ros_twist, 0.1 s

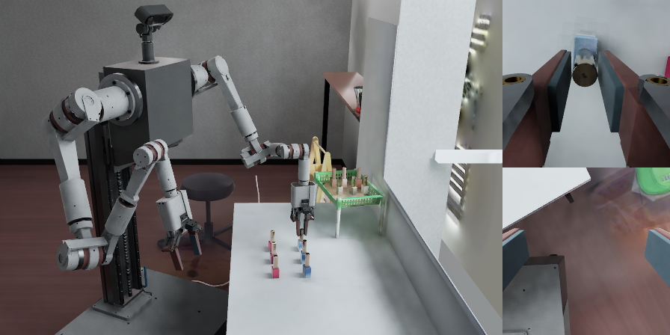R 448 -418 246, 24 -1 -97, -4 -100 0, 78. L 554 189 77, 0 -1 -100, -80 -60 0, 19. Base. Camera 1095 -1410 943, -40 85 -34, 91 42 0

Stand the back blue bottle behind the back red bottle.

right_twist: {linear: {x: 0.000, y: 0.000, z: 0.000}, angular: {x: 0.00, y: 0.00, z: 0.00}}
right_gripper: {position: 0.078}
left_twist: {linear: {x: -0.018, y: 0.018, z: 0.020}, angular: {x: 0.04, y: 0.05, z: -0.03}}
left_gripper: {position: 0.038}
cmd_vel: {linear: {x: 0.000, y: 0.000}, angular: {z: 0.00}}
